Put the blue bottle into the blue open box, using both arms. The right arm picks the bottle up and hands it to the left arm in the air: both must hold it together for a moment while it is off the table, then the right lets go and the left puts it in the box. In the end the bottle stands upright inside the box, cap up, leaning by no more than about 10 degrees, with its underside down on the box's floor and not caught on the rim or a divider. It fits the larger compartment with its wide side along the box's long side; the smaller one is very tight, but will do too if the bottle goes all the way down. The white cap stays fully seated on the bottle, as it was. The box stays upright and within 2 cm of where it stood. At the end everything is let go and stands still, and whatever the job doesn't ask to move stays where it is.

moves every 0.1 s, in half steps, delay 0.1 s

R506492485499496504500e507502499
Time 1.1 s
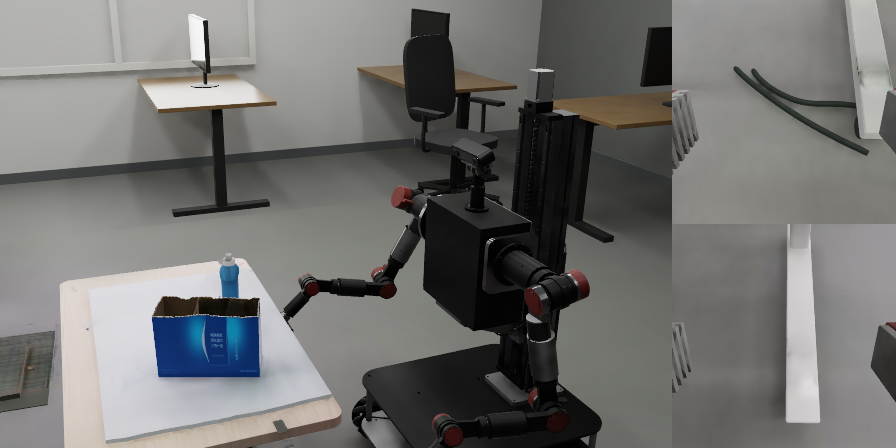C520 R424806774431567472464502593071e539768824 L516820592433567469460503592071e633770640 E500526

R527476448496488511500e526506495
R557444402491478522500e553512491 L497498497
R590410364484470530500e577514486
R621372344476466538500e595512482
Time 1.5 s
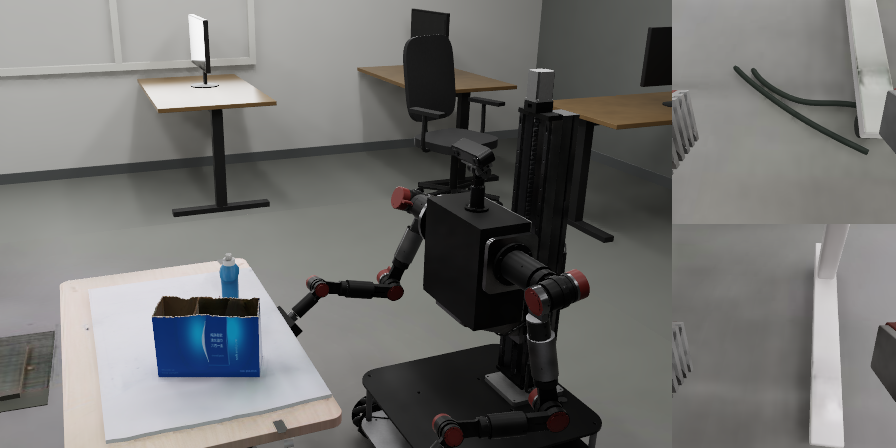C520 R431796759427555461453501589071e547769823 L516820592433567469460503592071e633770640 E500526

R646334347470468542500e611506482
R663298368461472543500e618496481
R666272405455480542500e620488481
R652266449454488540500e613480483
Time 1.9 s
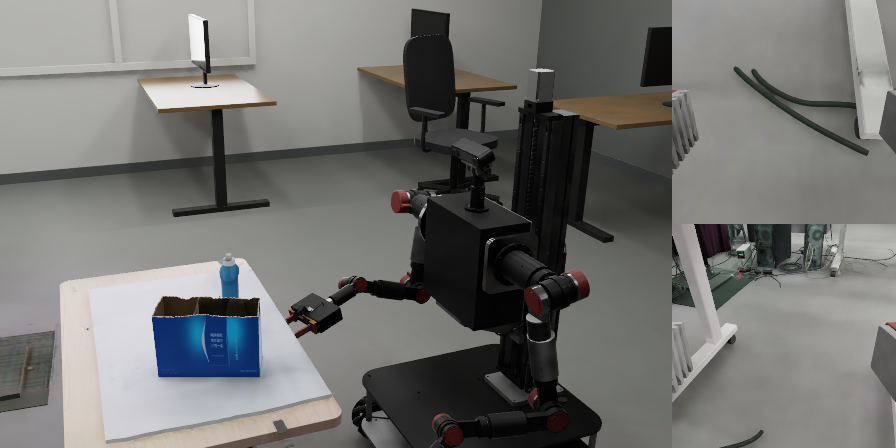C520 R462757730425517436435502576071e570770819 L516820592433567469460503592071e633770640 E500526

R631276490456496534500e600474482
R604306520460502525500e584472484
R572354531469504518500e561476488
R540418523483502510500e535484493
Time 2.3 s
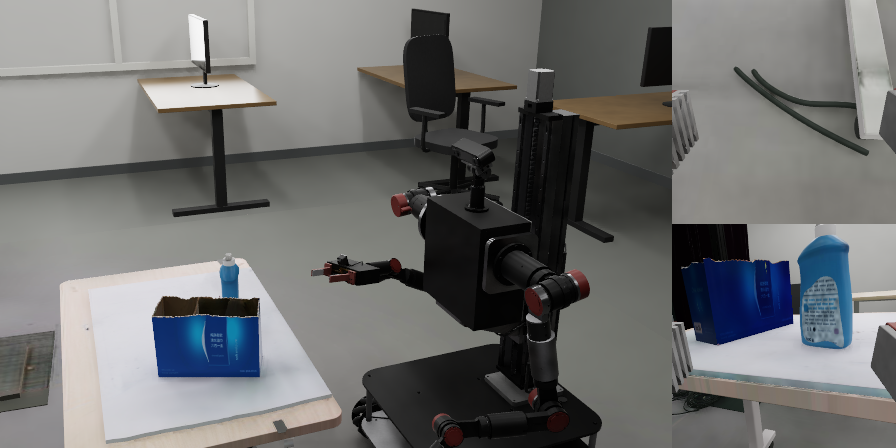C520 R487711730427479435433509573071e589765815 L516820592433567469460503592071e633770640 E500526

R517474507495500502500e513494499
R505498498
R501504496
R502504494
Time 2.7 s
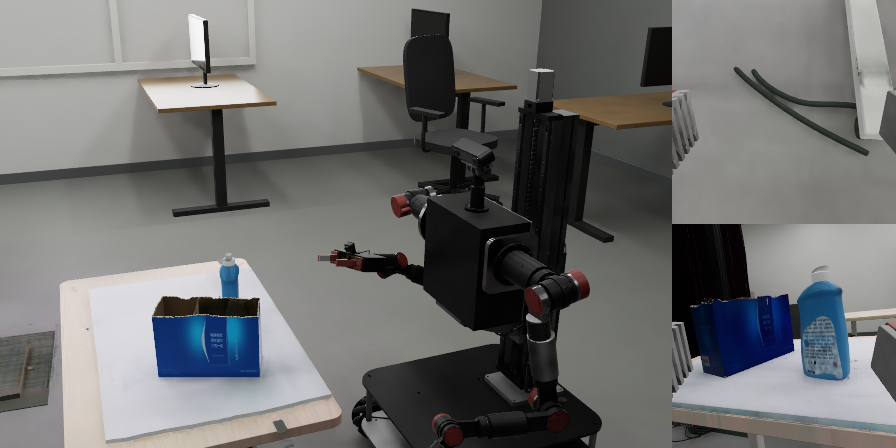C520 R490704732427473438433511574071e593763815 L516820592433567469460503592071e633770639 E500526

R502504494
R501504496
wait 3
L496482488500500504500e501498492
L480432453498498514500e500494468
L464360412495496528500e498488436
L454286391491498544500e497478410
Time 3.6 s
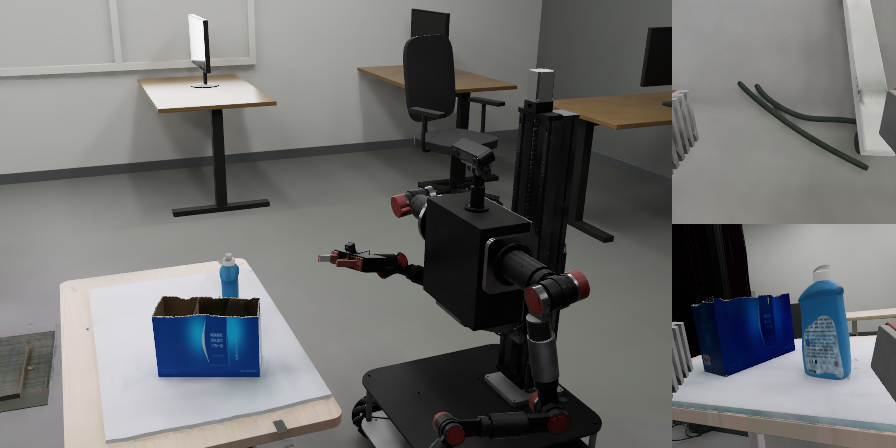C520 R490704732427473437433511573071e593763815 L513810586429562468460500591071e633769634 E500526

L456222396489502554500e498466392
L466170424487510559500e497452380
L484298465490508535500e497468428
L499288497488514536500e499460428
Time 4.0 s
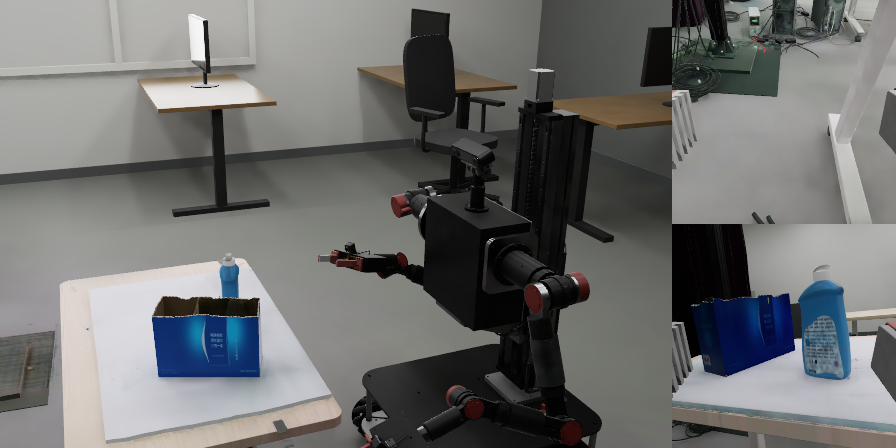C520 R491704732427473437433511573071e593763815 L505749566409526467464494593071e632761611 E500526

L515196532482526549500e503436402
L513290527485518533500e499454433
L526322558482520527500e502452442
L547272603478530534500e508434428
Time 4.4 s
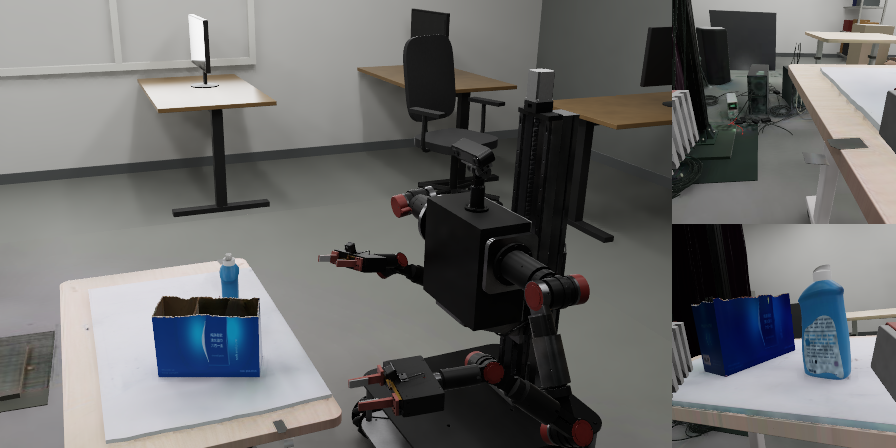C520 R490704732427473437433511573071e593763815 L507707573402501479479495598071e633752598 E500526

L560278623473532534500e505426429
L553354610478526521500e508442449
L534422570487516512500e505464472
L513472527494506504500e502486490
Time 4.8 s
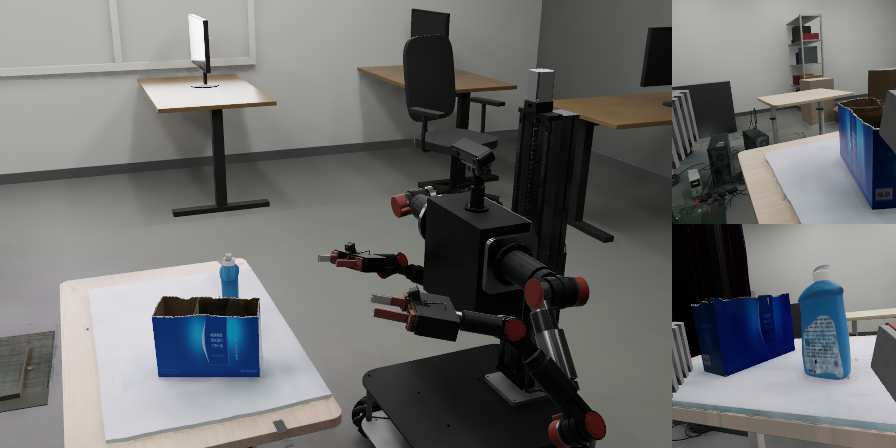C520 R490704732427473437433511573071e593763815 L517669595402480500498509600071e634741587 E500526

L501496503
L500500500
hold
hold
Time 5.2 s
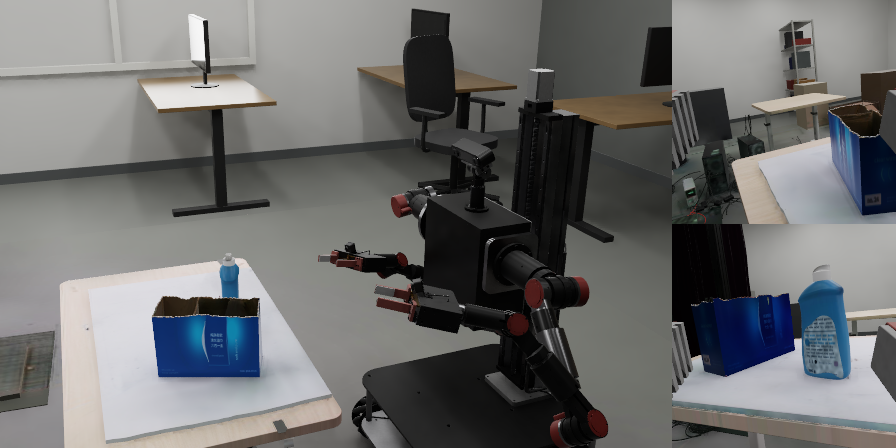C520 R490704732427473437433511573071e592764814 L518667597402479502500510599071e634738585 E500526

R493492495503494499500 L493500508500500494500
R484484491507488499500 L483502515500502485500
R481478493506486500500 L481500516498502484500
R481478493506486500500 L483500517498502484500
R487486495506492500500 L489498511500502489500
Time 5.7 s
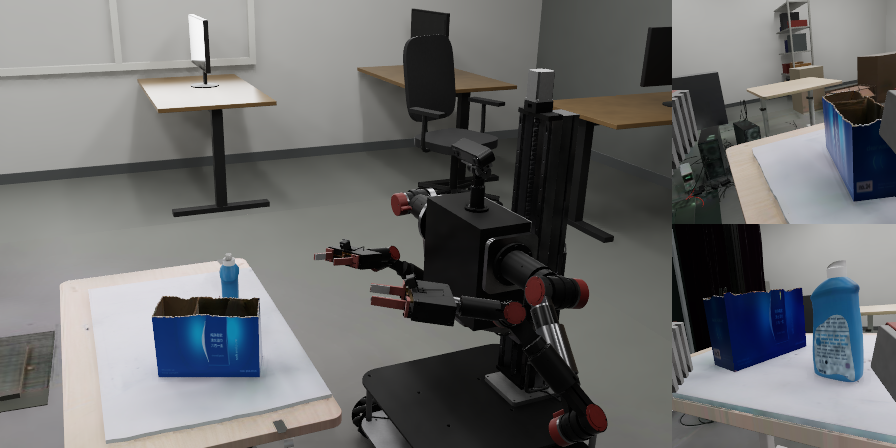C520 R488702730432478430427508568071e583766811 L515668600401488503502510599071e631731580 E500526

R487486495506492500500 L487498512498502488500
R483482493507486499500 L481502516498504484500
R481478493509484499500 L482498519499504482500
R481480493509486499500 L483498517499502482500
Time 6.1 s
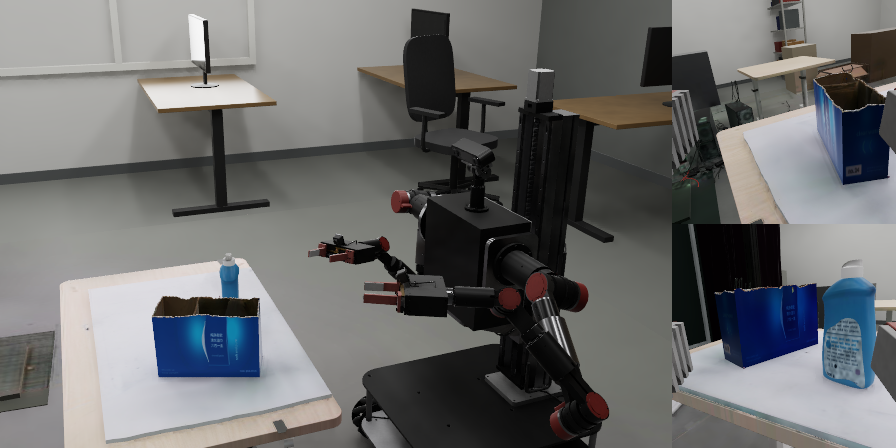C520 R484699728439482423421506562071e569768805 L511668603400499506506510599071e628720574 E500526

R483480493509486499500 L482496519498502484500
R483480493509484499500 L482496519498502484500
R481480493508484501500 L482494519499502482500
R483484493506488500500 L482494517498504484500e474440490
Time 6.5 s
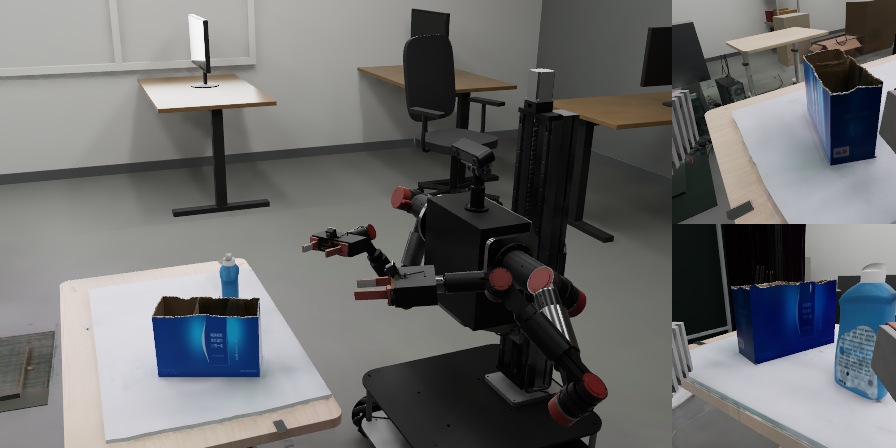C520 R481695727448488416415502552071e550767801 L507668607401513508509510599071e623706570 E500526

R485484494509486499500 L482494519498504484500
R486484492509484499500 L482496519499502482500
R485482494509486499500 L480492522499504482500
R485486494509486499500 L482494519500504485500
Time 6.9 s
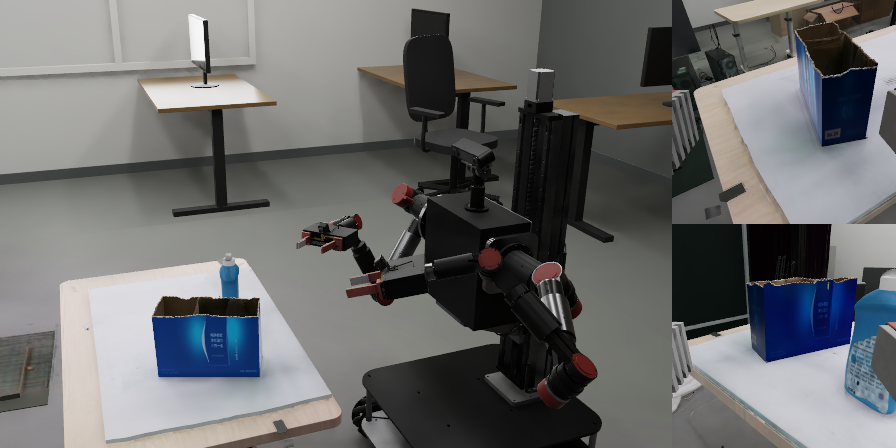C520 R478692725457494410410500543071e533762799 L503668610404527509512510599071e616695569 E500526

R486484497508486501500 L482494519500502485500
R486486497509486499500 L481494520499502482500e427484520
R487486495509486499500 L480492522498504484500e420490526
R487486495507486499500 L482496523500504485500
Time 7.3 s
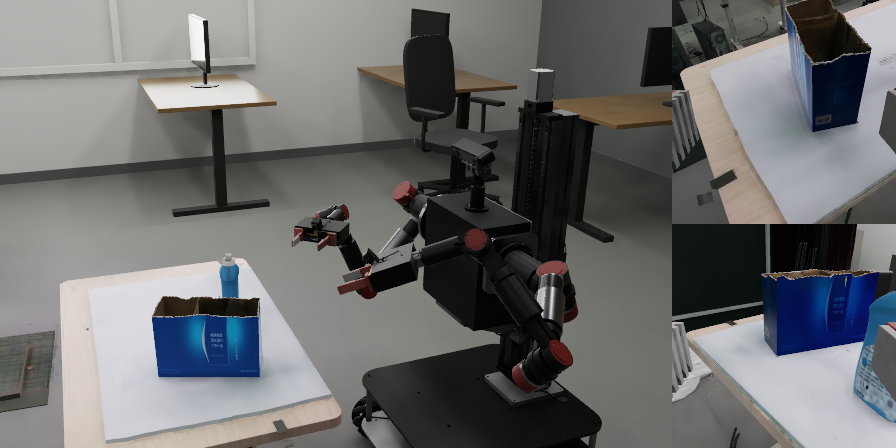C520 R475689724467500406406499533071e520756799 L499668613408539510515509599071e603689572 E500526

R489488495507486499500 L483494521500504485500
R491488496509484499500 L481494520499504482500e387512560
R491488496509484499500 L481494520499504482500e347534600
R491488496508486501500 L482496523500504483500
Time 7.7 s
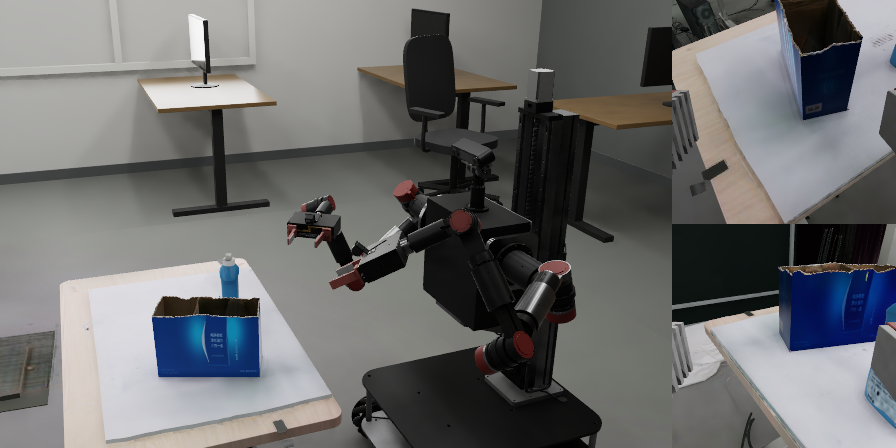C520 R473687723478506403402498522071e510749799 L496667616414550511518508598071e585688582 E500526

R491490496509486499500 L481496527500504483500
R491490496509486499500 L479496530501504481500
R493486497509486499500 L481486520500504483500e459456559
R493488497507486499500 L484488517500504483500
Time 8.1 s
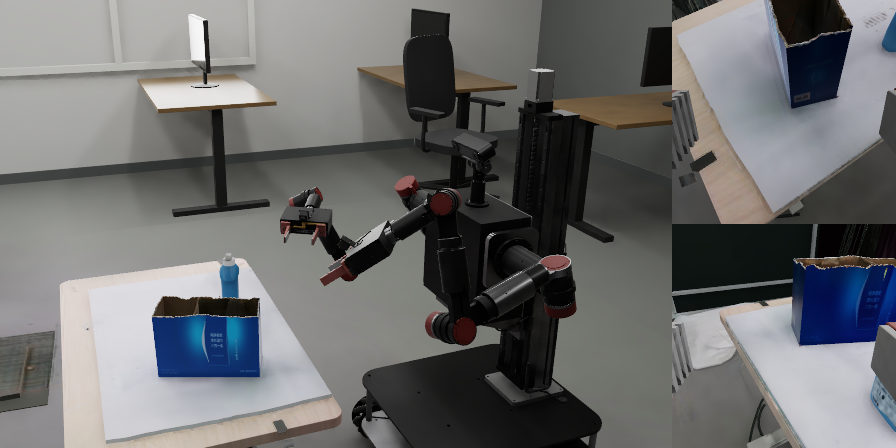C520 R470685722488513401401497511071e505741801 L491666621422561513521506598071e562689603 E500526

R496490499503492499500 L490492513499502491500
R498492499504494500500 L493490508499500491500
R496496499507490499500 L489492511498502488500
R496494500507490499500 L488488513498502488500
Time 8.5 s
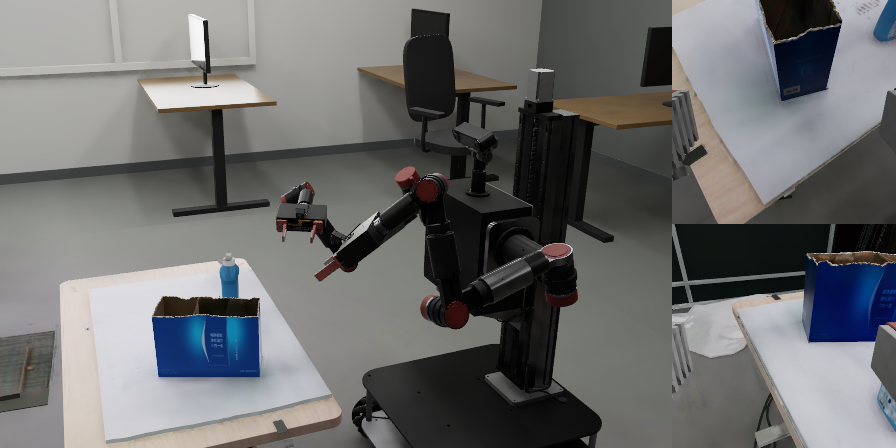C520 R470684722496517402400498504071e505733802 L489665623428568514523504597071e559682608 E500526

R498494499504492500500 L489492511500502489500
R496494499504492500500 L490492509500502489500
R496494499505492498500 L492492510499502491500
R498494499503494497500 L493492508499502493500
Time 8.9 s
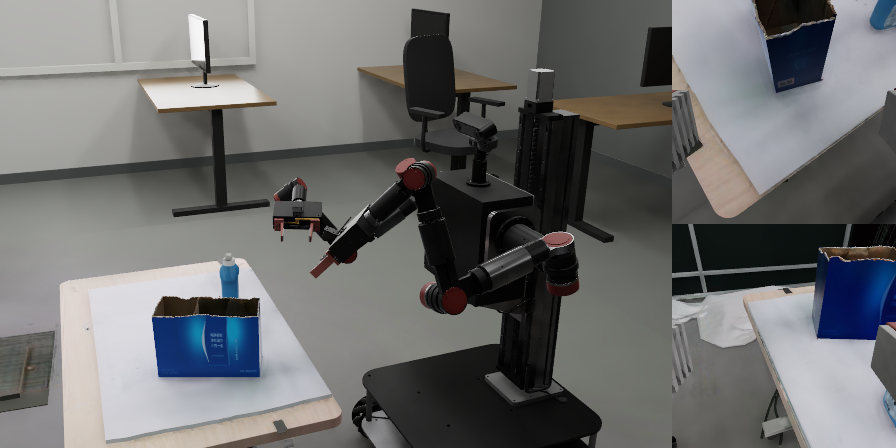C520 R469684721502521402400498497071e504726804 L487664625434573515524502597071e558675610 E500526

R500496500503494499500 L493492506500502494500
R500498500504494501500 L496492505500500494500e491478518
L496492505499500493500e491480518
R500496500503496499500 L495494507
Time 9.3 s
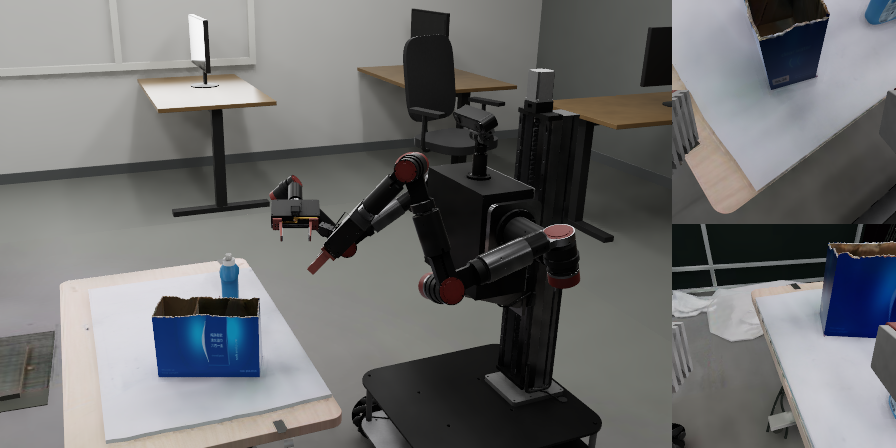C520 R469683721507523403400498493071e504722804 L485662626437577515525502597071e557670612 E500526

R500496500 L496494505500502496500
R498496499503496499500 L496494505500502494500
R500498500503494499500 L496492505
R499496502 L496494505500500496500
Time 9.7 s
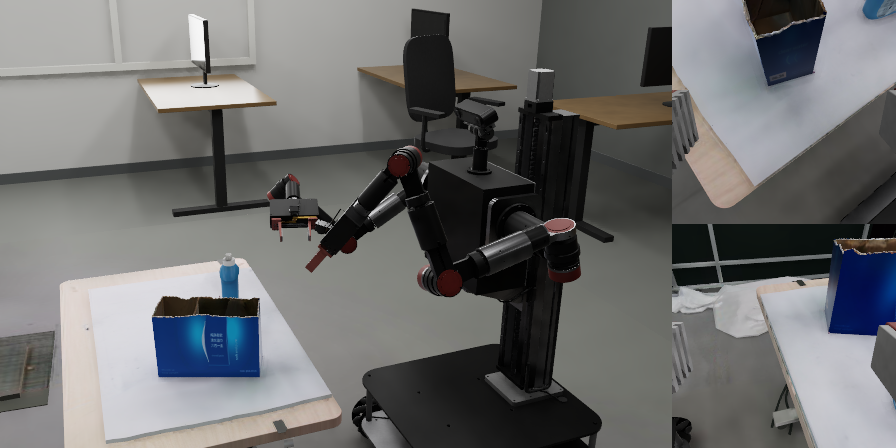C520 R469683721510525404401499490071e504718805 L484661627440579515526501597071e556666614 E500526

R500498500503496499500 L496496505500500494500e499478502
R500496500504496500500 L494492504500502494500e501476498
R498496499504496501500 L496492505
R498498499502496501500 L496494505500500496500
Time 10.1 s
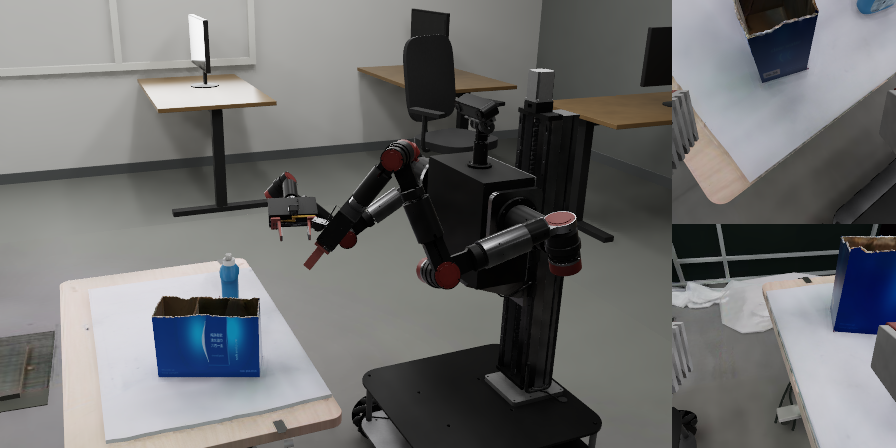C520 R469683721513527405401500487071e504714805 L484661629444581516527499596071e555663616 E500526

R500498500503496499500 L496496505498500495500
L497494503
L499498504e501490496
Le505492487
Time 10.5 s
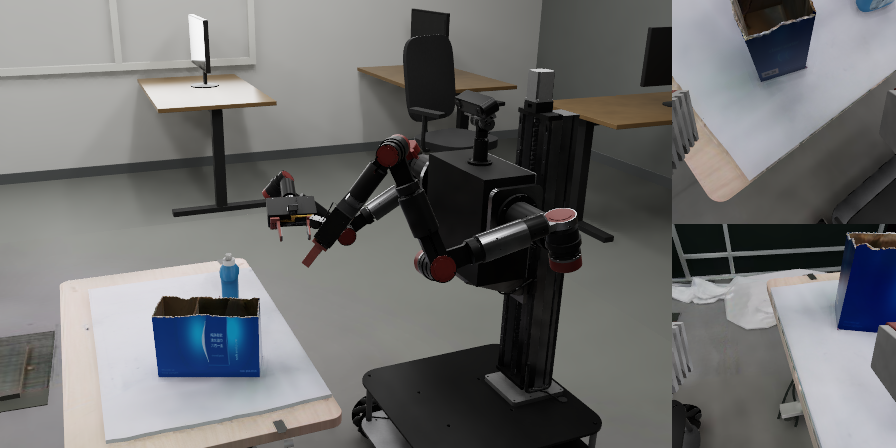C520 R468683721515528405401500484071e503712806 L483660630446583516528500596071e554661620 E500526

hold
hold
hold
Le496500509 B505498500
Le496500509 B509495500
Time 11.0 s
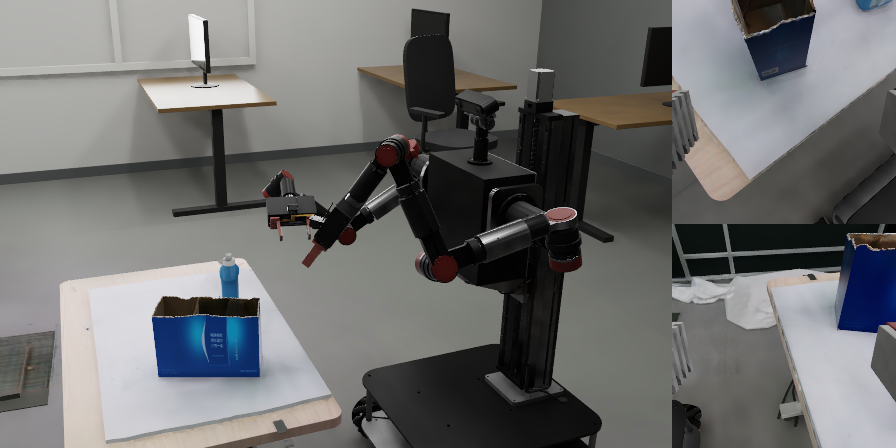C520 R468682721515528405401500484071e503712806 L483660629446583515527500596071e554660618 E500526

B513493500
B516492500
B516491500
B517491500
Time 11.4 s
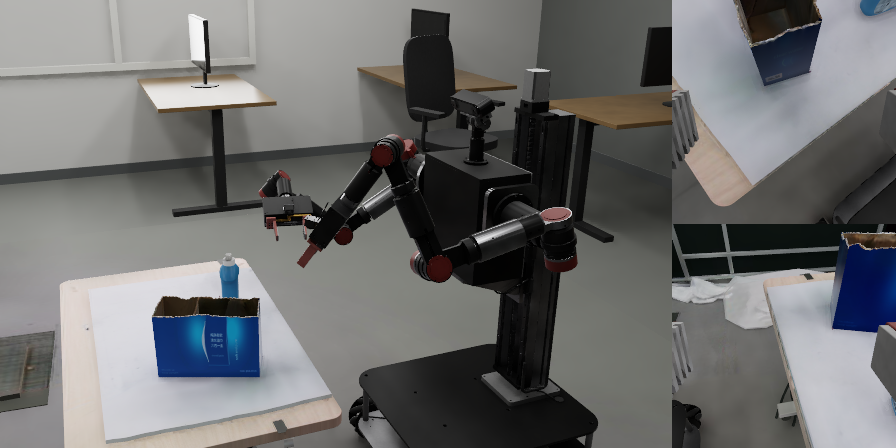C520 R465682722515528405401500484071e500712806 L479660629446583515527500596071e551660619 E500526

B517491500
B517491500
B517492500
B516492500
